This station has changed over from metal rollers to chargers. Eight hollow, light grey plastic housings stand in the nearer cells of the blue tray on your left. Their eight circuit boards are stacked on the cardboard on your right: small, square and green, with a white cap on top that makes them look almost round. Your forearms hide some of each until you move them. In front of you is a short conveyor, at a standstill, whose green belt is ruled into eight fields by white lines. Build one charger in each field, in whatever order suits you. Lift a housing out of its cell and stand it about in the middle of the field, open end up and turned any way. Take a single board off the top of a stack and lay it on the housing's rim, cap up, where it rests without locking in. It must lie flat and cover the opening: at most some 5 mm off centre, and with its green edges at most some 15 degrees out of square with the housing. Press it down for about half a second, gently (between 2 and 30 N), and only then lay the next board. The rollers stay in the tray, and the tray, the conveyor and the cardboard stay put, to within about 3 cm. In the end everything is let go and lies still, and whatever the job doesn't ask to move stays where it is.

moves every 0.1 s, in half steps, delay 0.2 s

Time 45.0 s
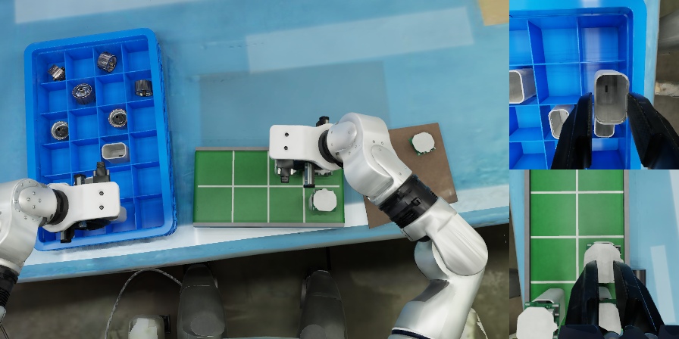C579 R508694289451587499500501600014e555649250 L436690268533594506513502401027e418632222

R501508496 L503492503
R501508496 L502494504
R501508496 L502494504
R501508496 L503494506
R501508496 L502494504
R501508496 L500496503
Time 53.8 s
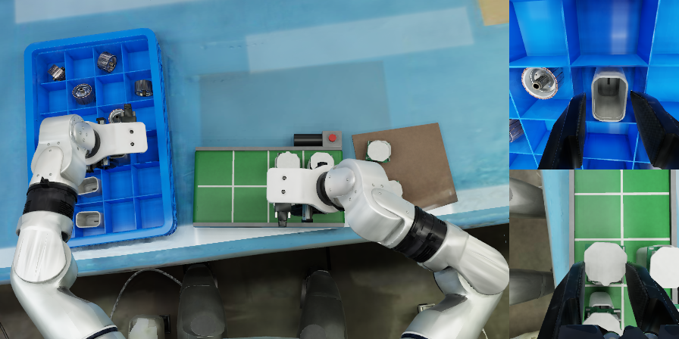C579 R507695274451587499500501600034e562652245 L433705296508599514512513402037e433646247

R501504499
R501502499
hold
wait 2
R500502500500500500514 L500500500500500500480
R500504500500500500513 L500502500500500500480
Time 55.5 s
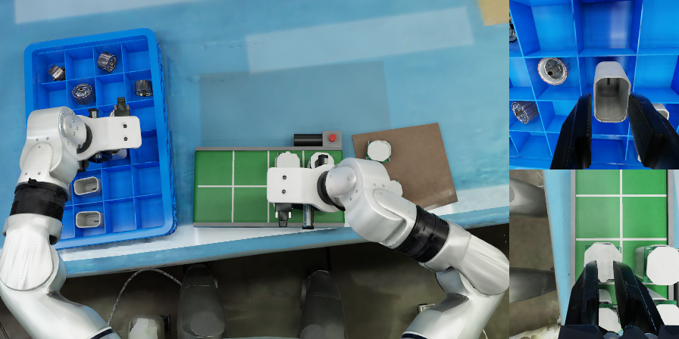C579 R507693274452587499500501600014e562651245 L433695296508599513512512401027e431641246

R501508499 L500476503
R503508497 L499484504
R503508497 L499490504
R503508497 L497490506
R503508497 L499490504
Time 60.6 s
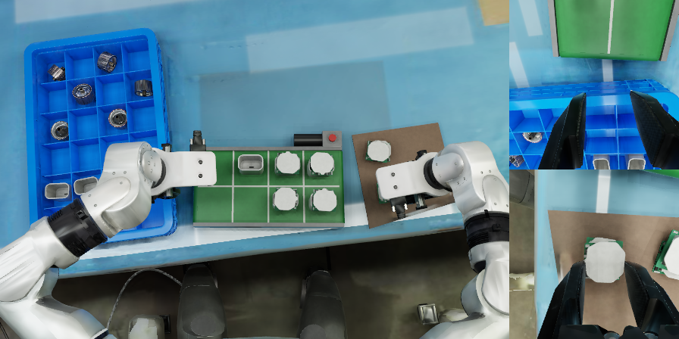C579 R554708279469595492480502598033e569650238 L461690280514599510506509401037e429636243

R396398519500514503504e489442517 L393504460495502487500
R368420520497516503500e471454538 L392508461494502486500
R351468518494518503490 L402520465494502486500
R348500518494518500490 L408528467495500487500
R354512524496520499504 L430526476498498490500
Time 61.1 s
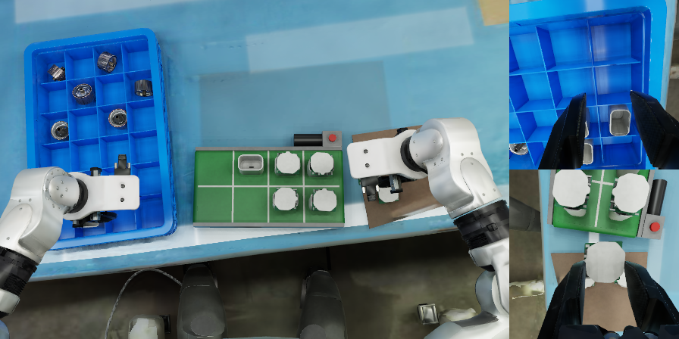C579 R533687284467594496488500599033e565640242 L434692270522597505506504400037e419633226

R358510528499520499500 L444518481498496493500
R394506525500518500490 L470508489498496496500
R427502523501516499490 L485504492
R464496519503510500504 L497502494
R481492512 L497502494
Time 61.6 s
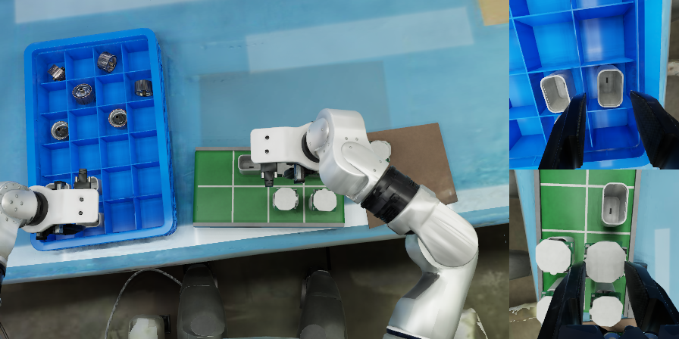C579 R506690287468595496497503600033e549642254 L424696267525597504505503400037e418635224

R496490507504502501490 L497502494
R493490505 L497502494
R493490505503498503504 L498500496
R492492503
R493494502501498501490
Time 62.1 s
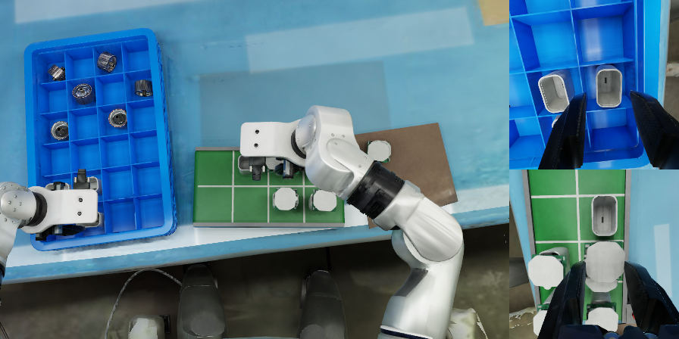C579 R504691289468595498502503600033e546642255 L424696267526597504506502400037e418635224

R496496502
R497498500500500500504
hold
R500500500500500500490
hold
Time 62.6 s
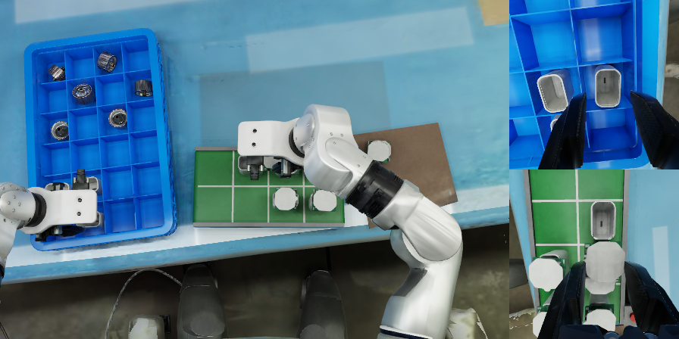C579 R503690289467594498501502600033e545642255 L423696267526596504506502400037e418635224

R500500500500500500504
R492500500 L499510499
R482502499500500500490 L497518497500502500500
R468504503 L499528499
R458504505501502499504 L501532501
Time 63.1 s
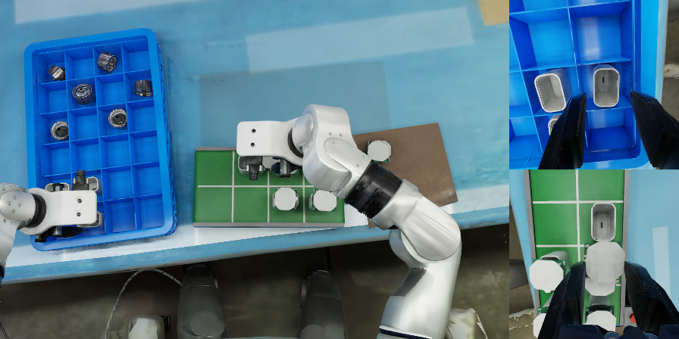C579 R502690289467594498500502600033e544642255 L423697266526597503507501400037e418635224

R459510506 L500532503
R468518506501504499490 L499530501
R483522506 L499522501
R493524505500502500504 L499516501
R502518504 L499508501
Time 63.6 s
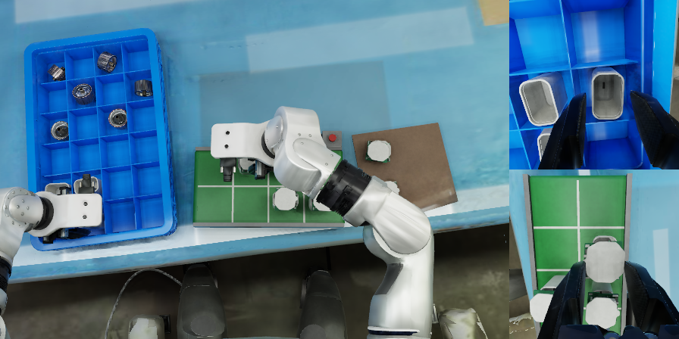C579 R492692289467594498500502600033e537643257 L423704266527596503507502400037e419638226

R503512503501500499490 L497506500
R503506503
R501506501501500499504
R503506500
R503504500501500499490
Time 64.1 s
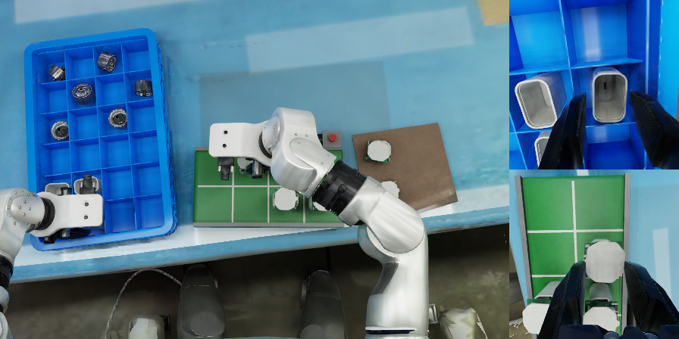C579 R492694290467594498502502600033e536645257 L423704266527596504507502400037e419638226

R503504500
R503502500500500500504
hold
R501500501500500500490
hold
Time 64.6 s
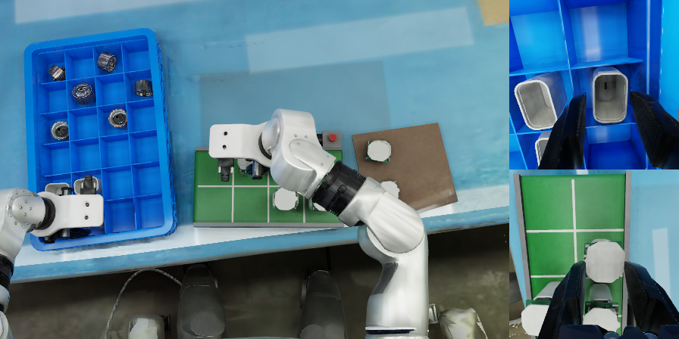C579 R492694290467594499501502600033e536645257 L423705266526596504506502400037e419639226

R500500500500500500504
R500502500500500500514 L500500500500500500481
R500504500500500500513 L500500500500500500481
R500496500500500500509 L501500501501500499489
R500486500 L501500501501500499492
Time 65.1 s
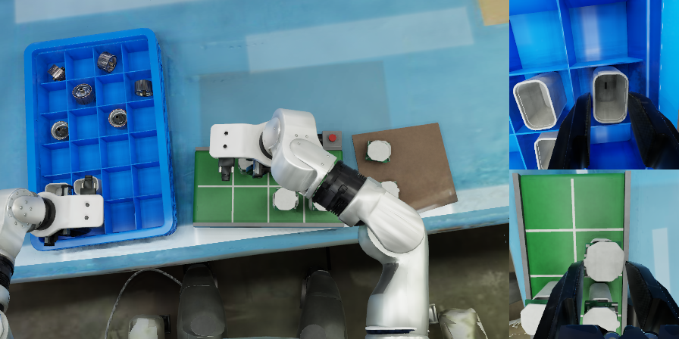C579 R492694290467594499501502600045e536645257 L423705266526596504506502400027e419639226

R500482500 L501490501500500500492
R500484500 L500480500500500500492
R497490497500500500468 L500458500
R494496497499500501468 L500438506
R494502497499500501480 L505426507
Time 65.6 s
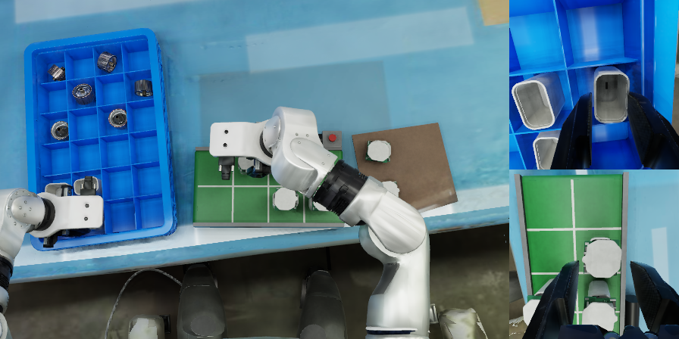C579 R493693290468595499501501600039e536644257 L423703265526597502505501400027e419638225

R496508499 L506424505
R497512497 L504440504
R500514494 L506456505
R498508496 L506476505
R500506494 L506484505
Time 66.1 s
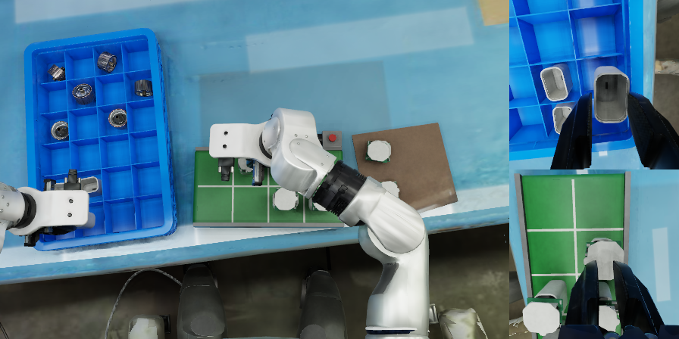C579 R492694290467594499501502600014e536644257 L422690265525597502505501400027e418632222

R500506494 L505490507
R500506494 L505492507
R500506494 L505492507
R500506494 L505492507
R498506496 L503494506
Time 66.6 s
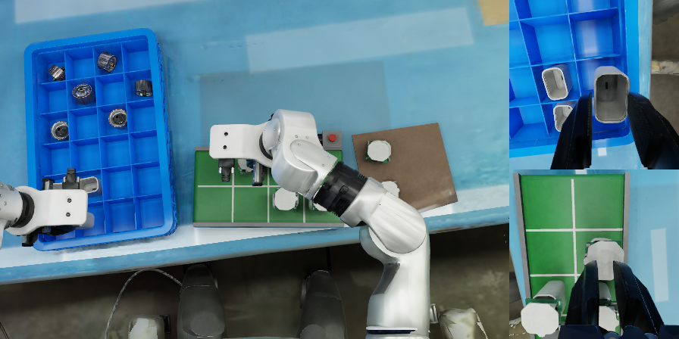C579 R492694290467594500501501600014e537645257 L423689265526597502505501400027e418632222

R500506497 L502496504
R500506497
R498506496
R498506496
R498506496
R505484494499500499535 L523500502
R514462494499500499535 L547500505
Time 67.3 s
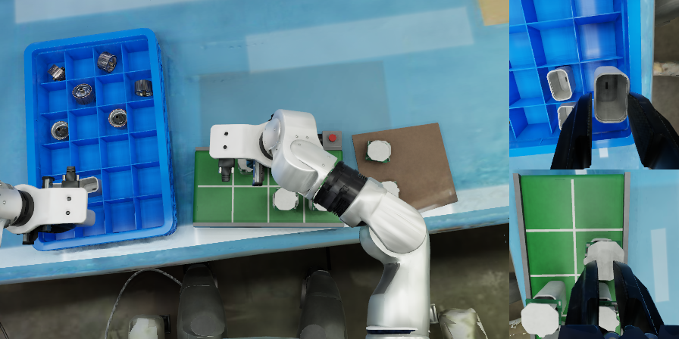C579 R492694290467594500501501600014e537644257 L423688266526596503505502400027e418632222

R553458489499496499523 L592500509
R584462485500492500505 L624502510499502501490
R619478476500486503500 L646504512
R629492469499480501500 L653506510499504501490
R637496468500478503500 L651504510
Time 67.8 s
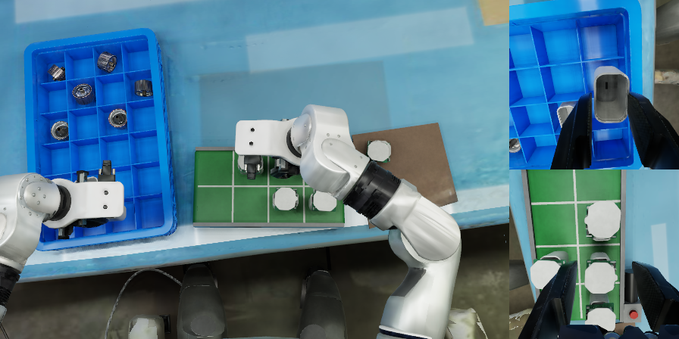C579 R505688289468595499502502600049e547641254 L440687269527596504505503400027e420632225

R636494470501476501500 L646502509499502504490
R632520474504478501500 L645502510
R625544479504478501500 L644502512499500504490
R608574485504480501500 L624518513e596542582
R599586490504482501500 L604532516e592548559
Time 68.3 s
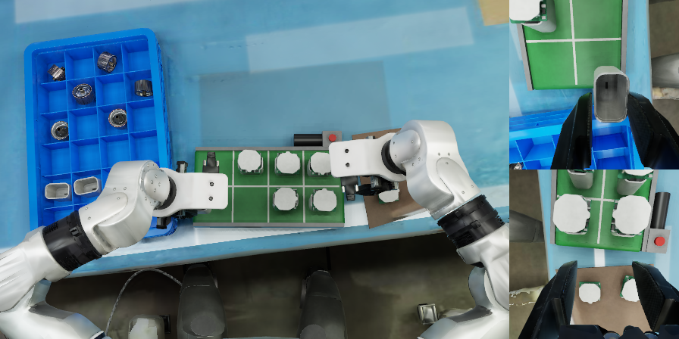C579 R539693281467594493489504599049e567642241 L479688271527596501499501400027e431638245

R572578495503486500500 L562546518504496501490
R552560499503490500500 L528550520507496501490
R528530502 L506538514507498501490
R517510499 L507522507507502501490
R508500500 L505508507507504501490
